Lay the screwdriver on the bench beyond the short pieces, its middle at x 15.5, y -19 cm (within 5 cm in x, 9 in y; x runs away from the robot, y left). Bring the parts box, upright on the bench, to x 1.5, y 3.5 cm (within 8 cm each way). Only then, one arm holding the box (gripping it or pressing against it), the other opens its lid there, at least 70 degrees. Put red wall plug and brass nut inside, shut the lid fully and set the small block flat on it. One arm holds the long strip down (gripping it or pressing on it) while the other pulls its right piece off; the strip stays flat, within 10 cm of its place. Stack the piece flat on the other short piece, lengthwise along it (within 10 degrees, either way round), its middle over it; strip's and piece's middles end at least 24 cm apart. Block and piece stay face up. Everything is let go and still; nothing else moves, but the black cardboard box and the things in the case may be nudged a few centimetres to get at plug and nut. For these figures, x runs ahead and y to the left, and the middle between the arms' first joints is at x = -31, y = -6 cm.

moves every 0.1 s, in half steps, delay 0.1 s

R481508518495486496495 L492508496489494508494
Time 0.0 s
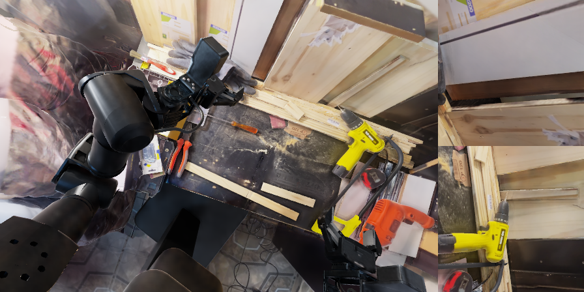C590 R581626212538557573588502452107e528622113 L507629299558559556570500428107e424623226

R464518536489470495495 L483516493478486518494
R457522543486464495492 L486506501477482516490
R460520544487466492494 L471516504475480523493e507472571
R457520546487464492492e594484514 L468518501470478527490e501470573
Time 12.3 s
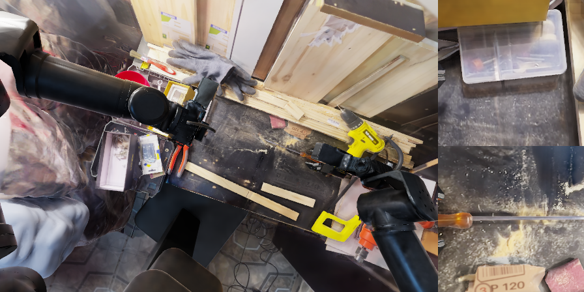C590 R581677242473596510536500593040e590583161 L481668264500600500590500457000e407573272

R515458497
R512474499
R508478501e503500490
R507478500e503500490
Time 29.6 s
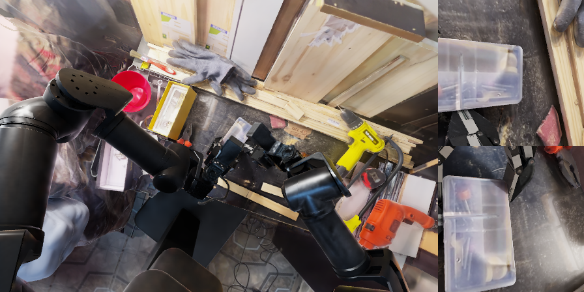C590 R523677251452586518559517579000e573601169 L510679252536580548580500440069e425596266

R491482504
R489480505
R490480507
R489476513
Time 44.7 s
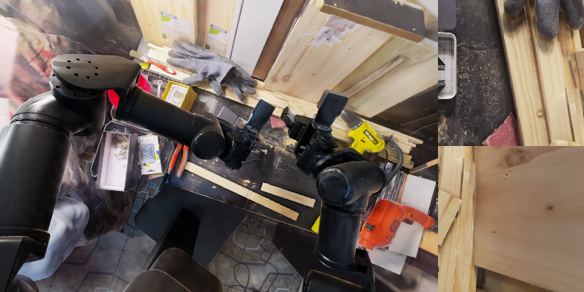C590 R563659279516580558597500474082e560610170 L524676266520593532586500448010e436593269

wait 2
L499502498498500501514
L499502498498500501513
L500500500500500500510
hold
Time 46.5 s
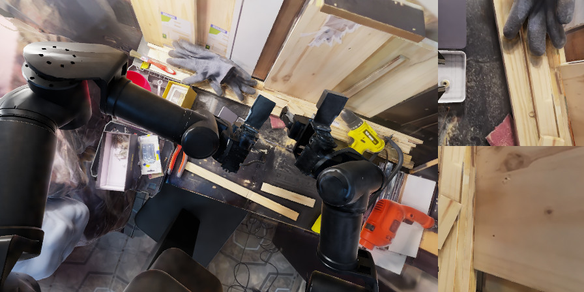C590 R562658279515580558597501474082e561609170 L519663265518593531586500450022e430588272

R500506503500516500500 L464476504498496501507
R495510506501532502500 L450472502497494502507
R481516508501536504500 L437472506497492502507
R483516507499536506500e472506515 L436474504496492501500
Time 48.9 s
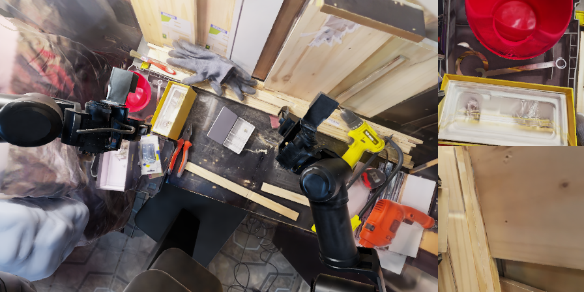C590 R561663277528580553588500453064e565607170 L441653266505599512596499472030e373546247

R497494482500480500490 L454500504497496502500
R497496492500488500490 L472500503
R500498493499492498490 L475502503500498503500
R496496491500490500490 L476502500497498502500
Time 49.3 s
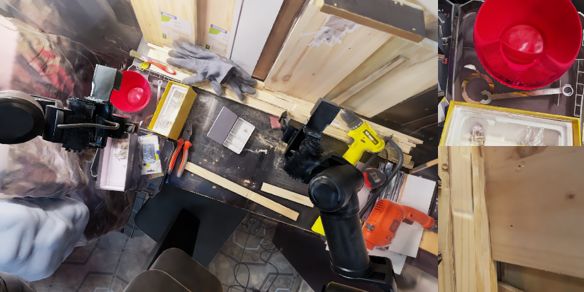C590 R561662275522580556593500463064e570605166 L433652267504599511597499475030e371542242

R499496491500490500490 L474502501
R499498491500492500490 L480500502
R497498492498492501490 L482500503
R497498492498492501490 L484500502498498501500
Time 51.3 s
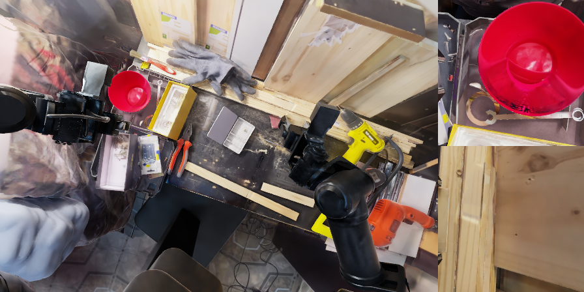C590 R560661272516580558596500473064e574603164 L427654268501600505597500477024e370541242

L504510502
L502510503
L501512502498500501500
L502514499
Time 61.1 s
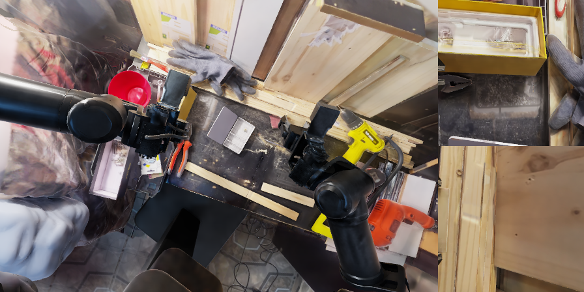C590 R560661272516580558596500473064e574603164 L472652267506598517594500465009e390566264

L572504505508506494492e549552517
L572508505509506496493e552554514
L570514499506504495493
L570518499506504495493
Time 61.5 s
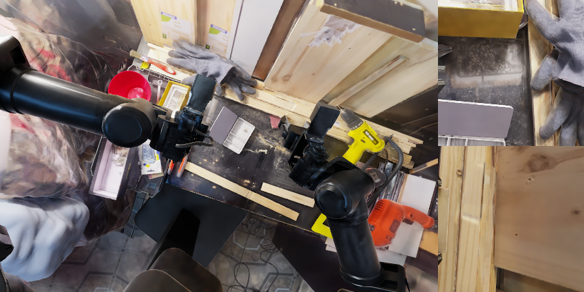C590 R560661272516580558596500473064e574603164 L487653268509597523592500461009e400576268

L568520498505504496493
L566524497505504496493
L566524499508504497493
L565526498508504497493
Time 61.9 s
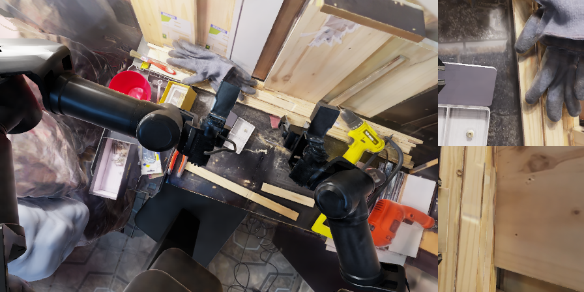C590 R560661272516580558596500473064e574603164 L501658267513595527591500458009e412584269

L565526498506502495493
L563530499505502496493
L559530497506504498493
L536518499
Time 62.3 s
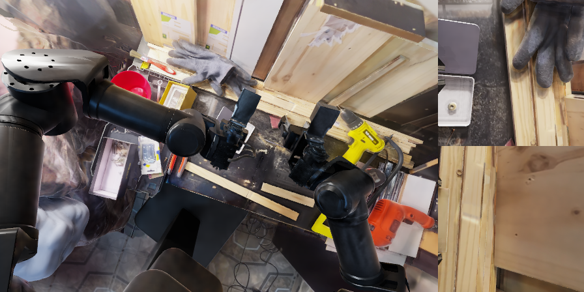C590 R560661272516580558596500473064e574603164 L514664267516594532590500456009e423590269

L519524499
L515532504502500499493e521502502
L512534499e520504500
L510524500
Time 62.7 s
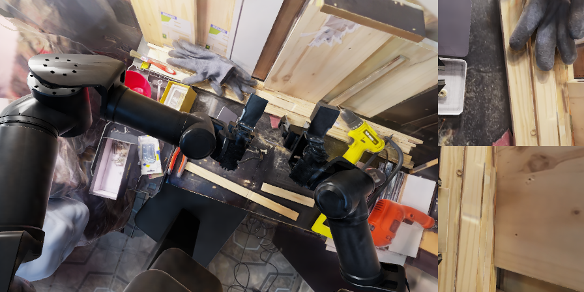C590 R560661272516580558596500473064e574603164 L518669267516593533590500456009e429593269

L506520501
L502518499
L500516500
L502514499
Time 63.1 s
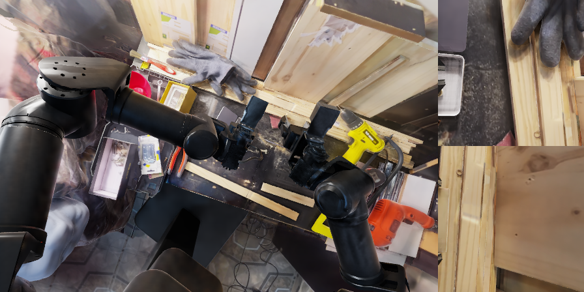C590 R560661272516580558596500473064e574603164 L519673267516593533589500455009e431594268

L500514500
L500514500
L500512500
L502508499
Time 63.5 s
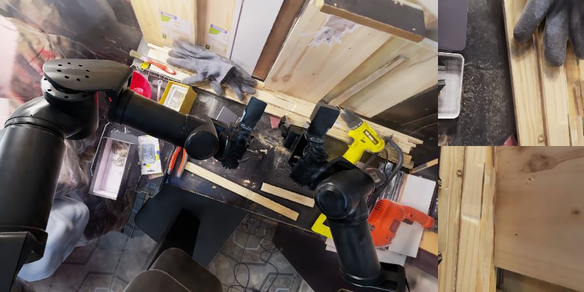C590 R560661272516580558596500473064e574603164 L519676267516593533590500455009e431595267

hold
hold
hold
L502500499502500499515
L500500500502500499515
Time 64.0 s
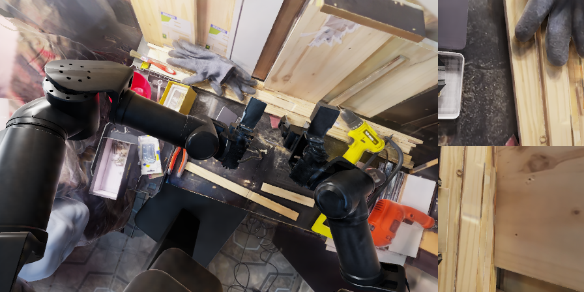C590 R560661272516580558596500473064e574603164 L519676267516593533590500455010e432595267

L500500497500500500511
hold
hold
hold
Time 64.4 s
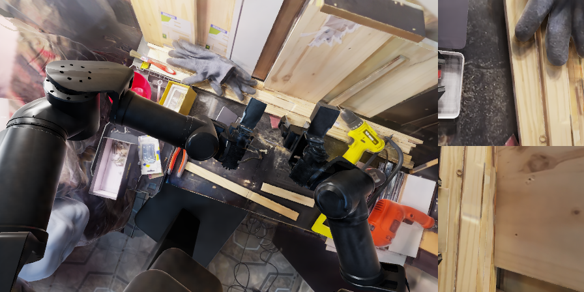C590 R560661272516580558596500473064e574603164 L519677267517593534590500456022e431595268

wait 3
L492454503498502497500
L486408505495502494500
L469420522491502484494
L450458526485504476494
L429484529484504477490
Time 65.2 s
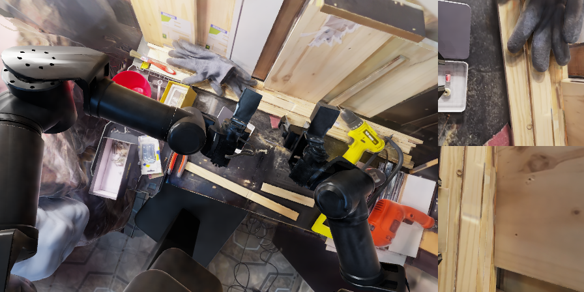C590 R560661272516580558596500473064e574603164 L515664268525593527588489453019e421588270

L430490526482504478493
L428492527482504478493
L428492530484504477500
L434506528487502482492
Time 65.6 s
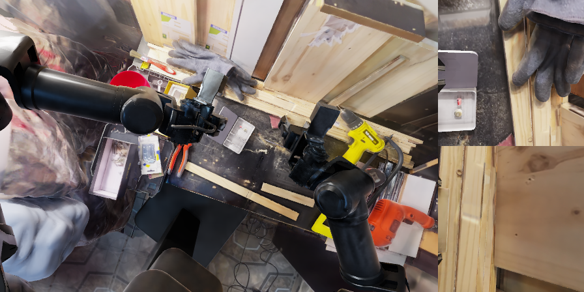C590 R560661272516580558596500473064e574603164 L502661272543589512582467453007e401577268

L439522529489500488495
L466546515494500495500
L491564504
L517538483
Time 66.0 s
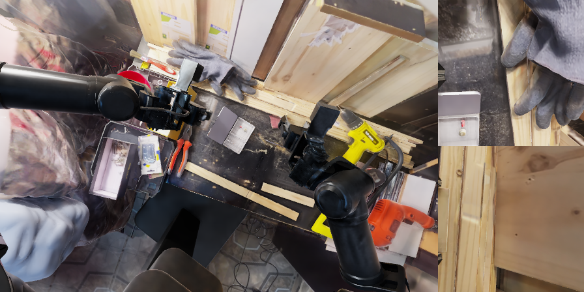C590 R560661272516580558596500473064e574603164 L493667276551586507578458454000e394573265

L526508481e513528498
L532482482e509518499
L532470479
L536464482504500505500
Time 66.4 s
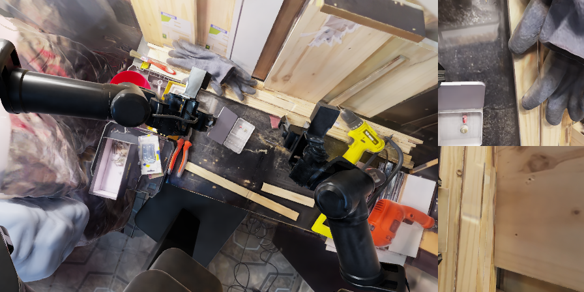C590 R560661272516580558596500473064e574603164 L498668273550587506579458454000e398578265

L542464482508500511500
L551468475512502516500
L553474474515502521500
L555484470515502524500
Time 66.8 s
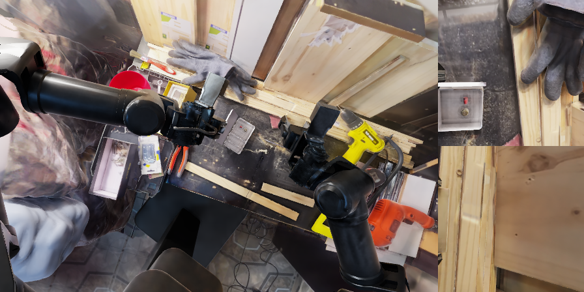C590 R560661272516580558596500473064e574603164 L505663269538591513583472452000e405582267

L554496469516502526500
L553512471515502524500
L549520475512502521500
L529516486508500514500
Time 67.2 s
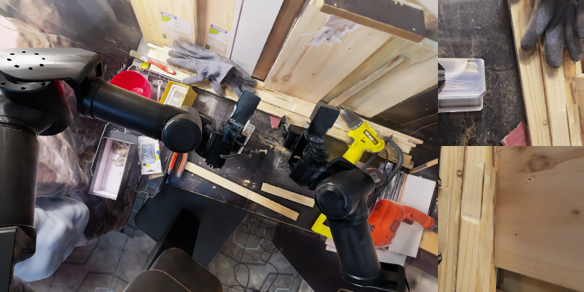C590 R560661272516580558596500473064e574603164 L515663263521595524586494449000e422590269

L520518490504500505500
L514522495
L511524492500500503500
L510520493
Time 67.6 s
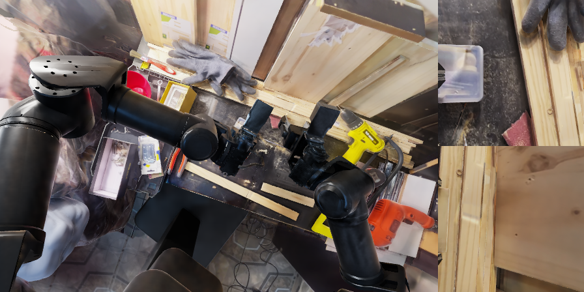C590 R560661272516580558596500473064e574603164 L519667261517595526586499449000e430594268

L506512498
L502512499
L500514500
L502516499
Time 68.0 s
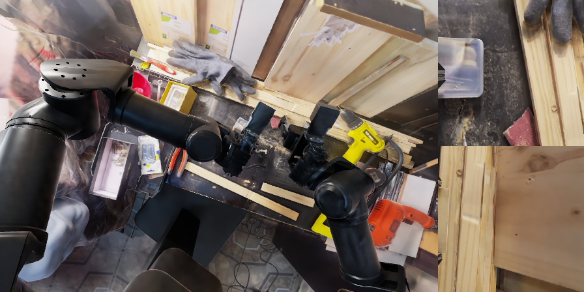C590 R560661272516580558596500473064e574603164 L520669260516595526586499449000e432595268

L502516499e512496503
L502516499e511494505
L500510503
L500504503
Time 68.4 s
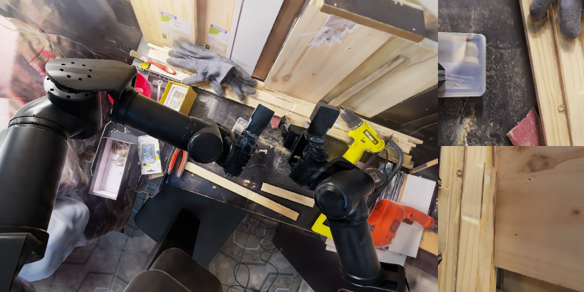C590 R560661272516580558596500473064e574603164 L521672259516595526586499449000e433595268

hold
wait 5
L486476495501500502514
L472450488501502502506
L471438484
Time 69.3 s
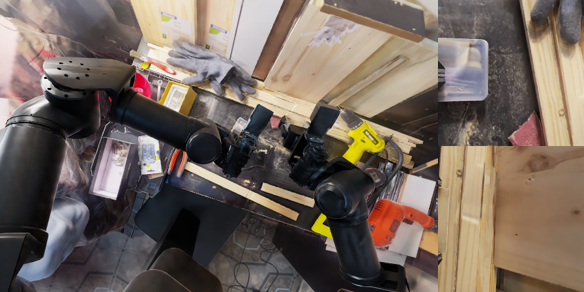C590 R560661272516580558596500473064e574603164 L518670259515595526586501449005e431594268

L466450483502512496500
L455466478501520494500
R474500491 L444480474502524496509
R448502486501504502490 L441488473502526496509
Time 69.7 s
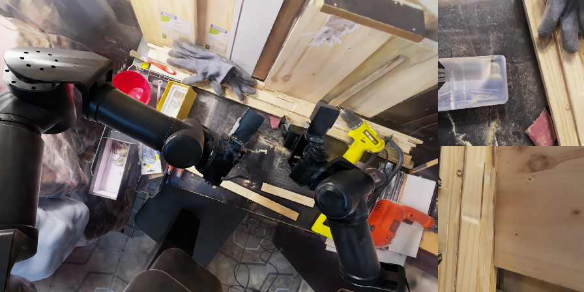C590 R560661272517580558596499473064e573604164 L510661255520595526581499441005e422589270

R427506484501504504490 L442494470502526496513
R423508482501504504490 L439494473503526498508
R424506483502504506490 L438494468500528497511
R423508482501504504490 L440494472502526496508
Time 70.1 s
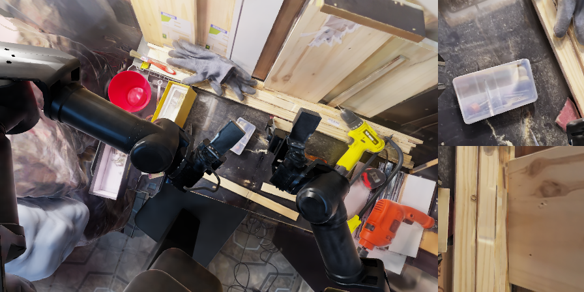C590 R548661269519579558595500469064e569608162 L499660250528593523567498426018e409583269

R424506483501504504490 L439494473503526498511
R421506483501502504490 L438494468502526499508
R426506482501504504490 L439492470500526497511
R426506482501504504490 L439494470502526496507
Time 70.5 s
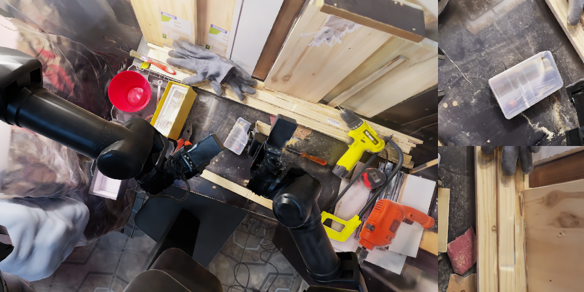C590 R535662265520579558594502465064e562613161 L487659244535592519551499414031e397575266

R427508481501504504490 L439494473503526498510
R434508483 L445494471500524500508
R450508489500502503490 L462494481500514500505
R469516495 L469496485502512499508
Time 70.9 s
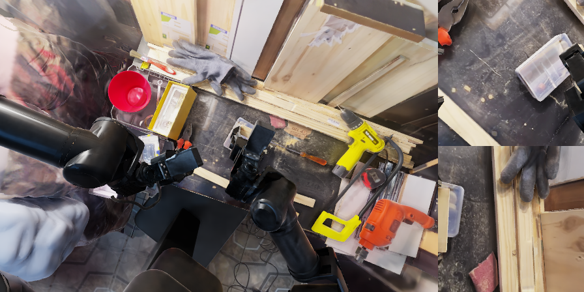C590 R523663262520579558592504462064e555617160 L476658240540591514535499406042e387567261

R479524495 L471496484500514497507
R485526493 L473496483499510498505
R486520495 L478498486500508500500
R489516498e504498502 L482498488500508500500
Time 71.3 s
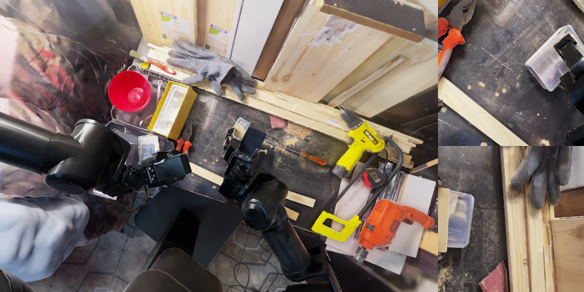C590 R520667261520579558592504462064e553618159 L471658237542590512527500404049e382563258

R489512498501500502490e508496504 L486496491
R497510500 L493496493
R502512499 L499498496
R500514500 L502498496
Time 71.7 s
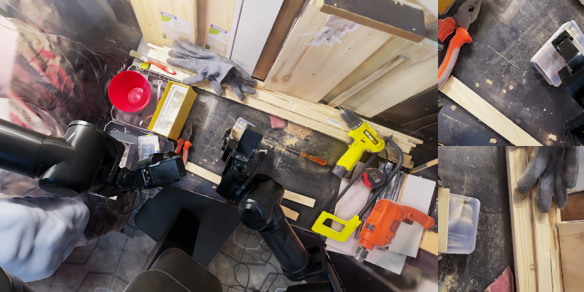C590 R518670261520579558592505462064e553618160 L468657236542590511525500403049e381561256

R500514500 L500498497
R497508500
R498508497
R496508495
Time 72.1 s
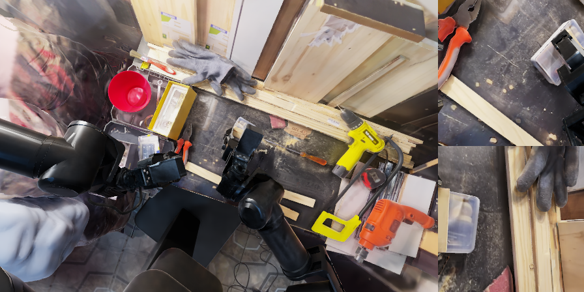C590 R519671262520579559592505461064e553618160 L468657236542590511525500403049e381561256

R496508495
R496508495
R496508495
R496508495
R496508495
R496508495498500501519
R496508495498500501519
R498504497498500501514
hold
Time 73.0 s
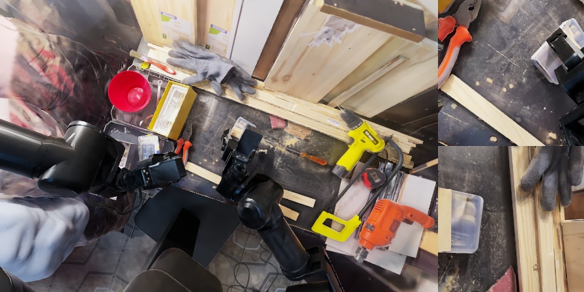C590 R518672261520579558592505461080e553618160 L468657236542590510525500403049e380561256

hold
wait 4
R502470496499496498500
R505442489498492497500
R511432495500492497500
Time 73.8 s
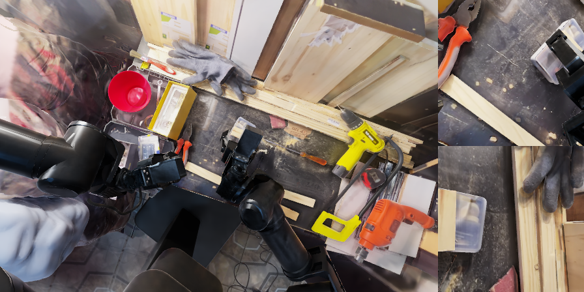C590 R518669260519580557593504463082e554617159 L468657236543590510525500403049e380561256

R519458479496482498500
R525478460492470496500
R538490453491466491494 L514508492501516502500
R536494454493466493494 L529516486500532503500
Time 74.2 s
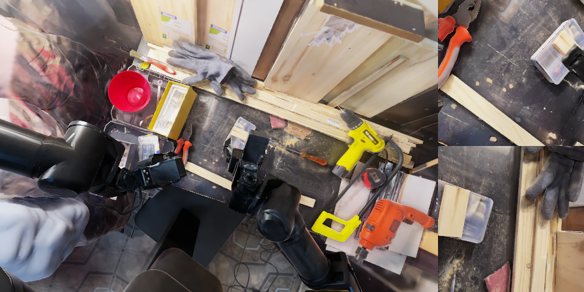C590 R521662253510583555598501479081e563613158 L468658235542590509522500402049e381562257

R534496451493468493493 L540518491501536502500
R534498451490468493500 L541518495504536502500
R531498451490466493495 L540518491502536503500
R535496453491466491500 L540516491501534502500
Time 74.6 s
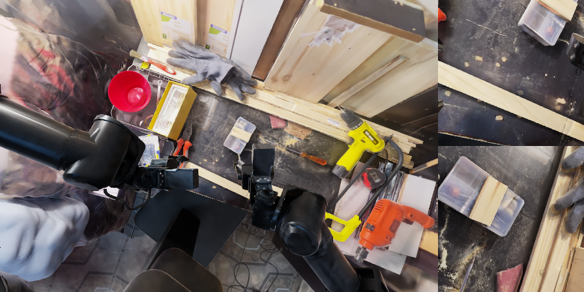C590 R526662243500586550600497505074e574607154 L475662232541591498496500400049e389569262

R534498451491466491495 L540518491501534502500
R534498451490466493500 L539518489502536503500
R531498451490466493494e534466485 L539518489501536502500
R532496452491466491500e534464485 L538520488500536503500
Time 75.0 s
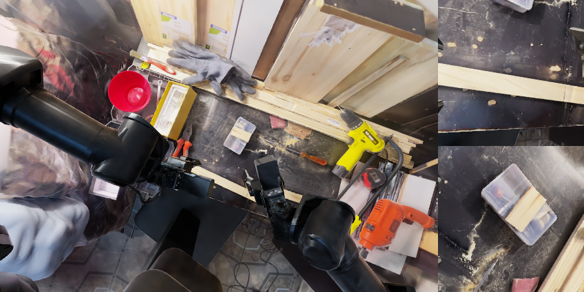C590 R531662232491590542595495531068e583599151 L482665229537592488469500405049e400575268

R531498451491466494495 L520512493501520504500
R534498451490466493500 L508502501
R533498449491466491495 Le495506496
R530496449491466491500 Le494506495
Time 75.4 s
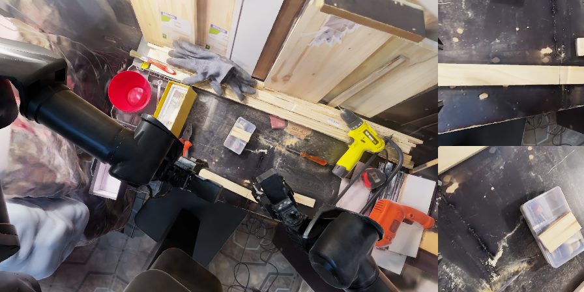C590 R537662222485594532584495554062e589591149 L486667228534593484458499409049e407578270

R530498446490466493495
R531498451490466493500
R533498449490466493495
R531498448490466493500
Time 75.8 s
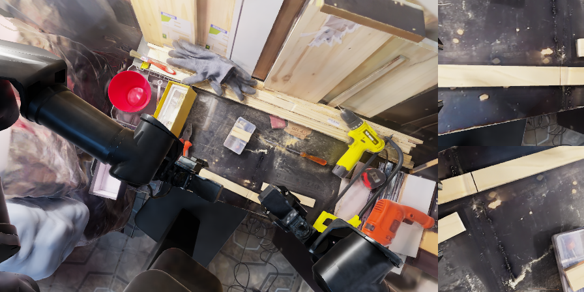C590 R542662211482596520567497574057e595580146 L486667228533593484458499409049e406579270

R529500452491468494494
R524502458494474495500
R522504465494480495500
R510502480495488496500
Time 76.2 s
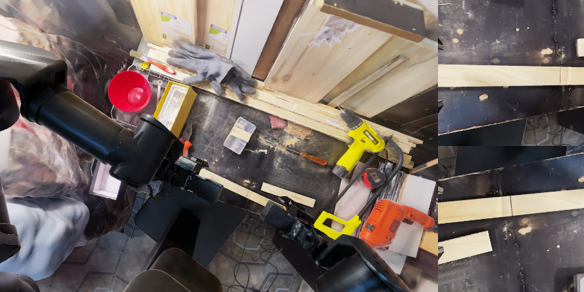C590 R547663202482598511550499587051e599571143 L486667228534593484458499409049e406579270

R506508491499494498500
R503514493500494500500
R505516489
R506514491499496498500
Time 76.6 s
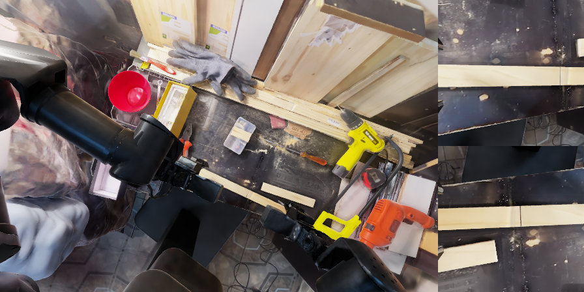C590 R548665200483598509545500589051e600569143 L486667228534593484458499409049e406579270

R504512492
R501512494497496500500
R502512496
R502510496
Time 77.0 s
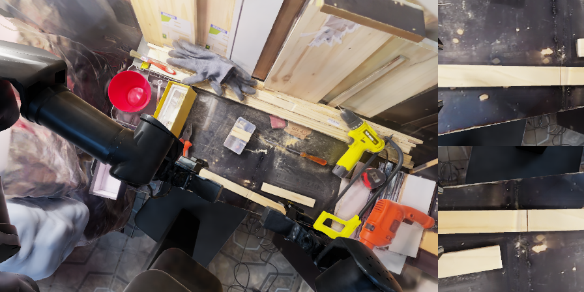C590 R549667198483598507543501590051e600569143 L486667228534593484458499409049e406579270

R500506497
hold
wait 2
R500518500 L497518500
R500530500500498500500 L496530501
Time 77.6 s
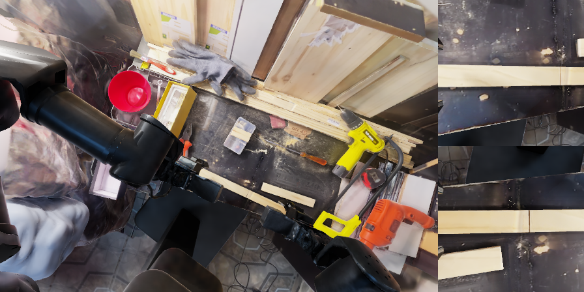C590 R549668198484598507543501590051e599570143 L486668228534593484458500409049e406579270

R500532497 L489532495
R499526498 L494526495
R499522498 L496522495
R499518498 L496518495
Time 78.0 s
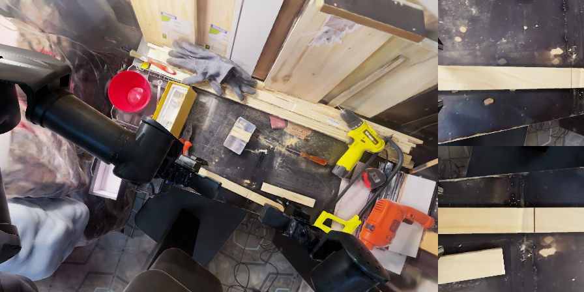C590 R550674199484598507542501591051e599572144 L485673229534593484458500409049e406581269

R499514498 L496516495
R499512498 L498514494
R497512500 L499512496
R497512500 L499512496
